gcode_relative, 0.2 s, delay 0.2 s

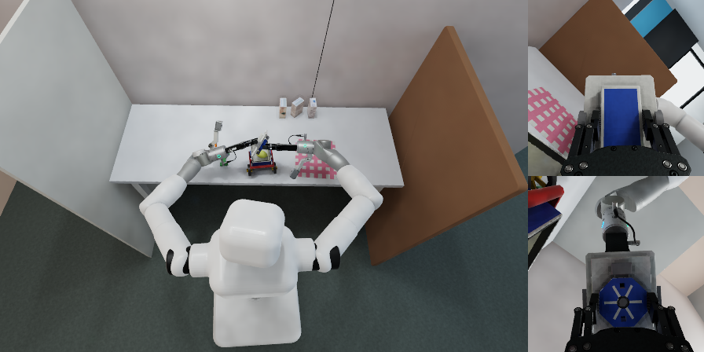R 513 -60 199, 7 100 0, -65 5 76, 56. L 534 -15 214, 17 -95 26, -67 8 74, 48. Camera -180 -25 1245, 46 -2 -89, -3 -100 1

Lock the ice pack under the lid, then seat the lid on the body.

T1 G91 G1 X-0.8 Y0.5 Z0.7 A-0.2 B0.3 C0.0 S70.8
T2 G91 G1 X-0.6 Y-0.4 Z-0.2 A0.0 B-0.1 C-0.3 S3.7
